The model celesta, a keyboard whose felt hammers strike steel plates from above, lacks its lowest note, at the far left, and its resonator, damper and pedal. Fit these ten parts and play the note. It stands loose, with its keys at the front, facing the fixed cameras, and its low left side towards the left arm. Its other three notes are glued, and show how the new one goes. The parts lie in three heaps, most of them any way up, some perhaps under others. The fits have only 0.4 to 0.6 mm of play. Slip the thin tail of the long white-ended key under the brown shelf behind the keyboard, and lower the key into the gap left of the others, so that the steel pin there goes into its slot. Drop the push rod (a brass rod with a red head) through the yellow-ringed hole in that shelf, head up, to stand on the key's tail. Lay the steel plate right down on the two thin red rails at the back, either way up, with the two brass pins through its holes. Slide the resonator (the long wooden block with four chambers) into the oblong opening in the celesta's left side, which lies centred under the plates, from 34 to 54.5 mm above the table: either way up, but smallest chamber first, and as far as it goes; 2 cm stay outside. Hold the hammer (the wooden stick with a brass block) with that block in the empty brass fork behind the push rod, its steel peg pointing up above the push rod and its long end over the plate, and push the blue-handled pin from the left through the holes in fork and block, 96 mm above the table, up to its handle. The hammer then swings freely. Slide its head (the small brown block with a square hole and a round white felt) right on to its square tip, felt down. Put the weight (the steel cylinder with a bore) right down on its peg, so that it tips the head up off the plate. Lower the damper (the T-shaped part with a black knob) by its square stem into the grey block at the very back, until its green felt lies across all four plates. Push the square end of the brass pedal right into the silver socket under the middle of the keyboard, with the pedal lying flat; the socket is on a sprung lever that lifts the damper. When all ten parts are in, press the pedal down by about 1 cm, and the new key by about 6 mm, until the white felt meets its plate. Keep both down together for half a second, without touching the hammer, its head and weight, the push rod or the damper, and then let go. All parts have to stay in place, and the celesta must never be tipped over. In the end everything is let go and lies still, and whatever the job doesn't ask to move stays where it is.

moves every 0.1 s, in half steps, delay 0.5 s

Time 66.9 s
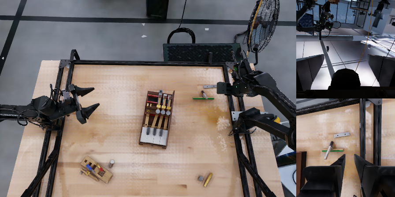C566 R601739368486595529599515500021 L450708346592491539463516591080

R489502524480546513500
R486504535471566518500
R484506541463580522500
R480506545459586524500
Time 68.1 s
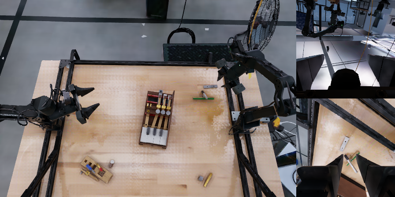C566 R594741384474597500537510408031 L450708346592491539463516591080

R496526499
R497510500
hold
hold
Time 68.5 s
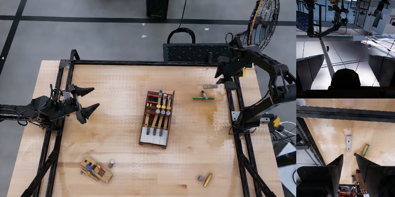C566 R591747388467594497509500400031 L450708346592491539463516591080

hold
R499506502
R498510503
R496522502
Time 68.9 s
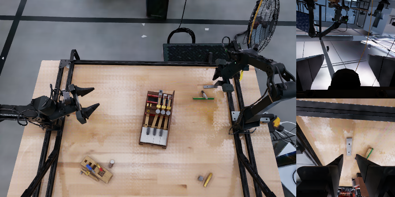C566 R591751387467594497509500400031 L450708346592491539463516591080

R494534501
R494536501
R494530501499502502500
R496522499
R496516499
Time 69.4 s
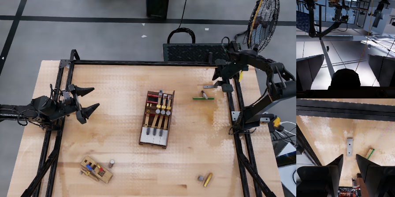C566 R590753388467594497509500400031 L450708346592491539463516591080

R496510499
R498508499
hold
hold
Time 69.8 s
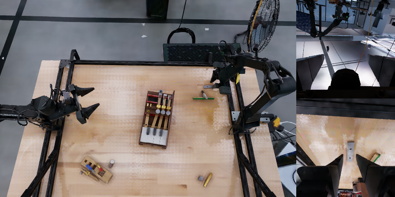C566 R589759388466594497508499400031 L450708346592491539463516591080

hold
hold
R500498500502500501469
R500498500502498501469
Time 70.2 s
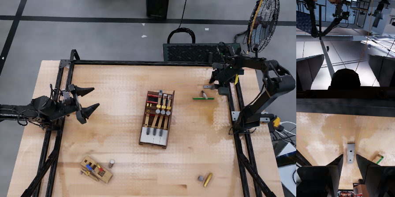C566 R589760388466594497508499400031 L450708346592491539463516591080

R500500500500500500481
R500500500500500500485
R499500502500500500485
R499500502500500500485
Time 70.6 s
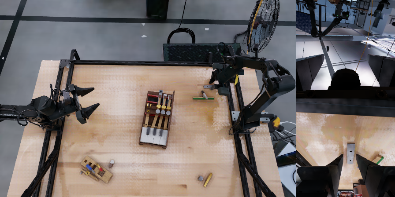C566 R589760388466594497508500400020 L450708346592491539463516591080

hold
hold
hold
hold
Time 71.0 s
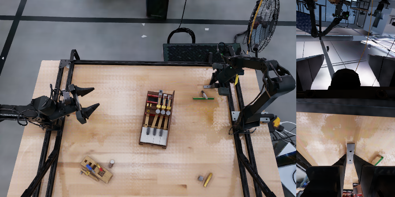C566 R589760388466594497509500400016 L450708346592491539463516591080

R500494500
R500488500
R501474498501498498490
R498462499
R483448502507474498490
R470442503511450496490
R458436506519426492490
R452438506522414491490
R447436507523410490490
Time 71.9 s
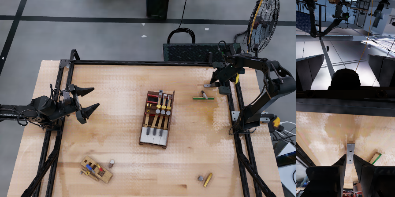C566 R589756388467594497509500400016 L450708346592491539463516591080

R448436508523410490490
R447438507520410490490
R447442507520410490490
R443450502521410489490
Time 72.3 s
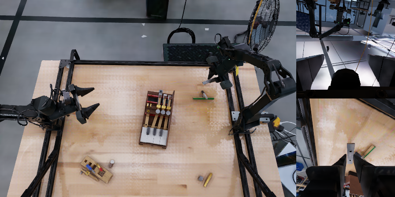C566 R581744389473596493552509415016 L450708346592491539463516591080

R440456497521408489490
R436468489520408490490
R435476483518408489490
R430488477518408486490
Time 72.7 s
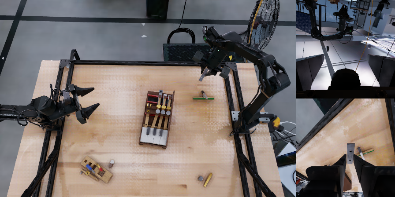C566 R570732391483598492592513464016 L450708346592491539463516591080

R425494473518408486490
R425500470518410486490
R423500469517410488490
R425500470517410488490
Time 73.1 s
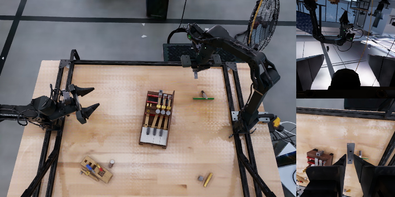C566 R558725389493600499596507528016 L450708346592491539463516591080

R423500469518408486490
R423500469518408486490
R423500469518410486490
R425500470518410486490
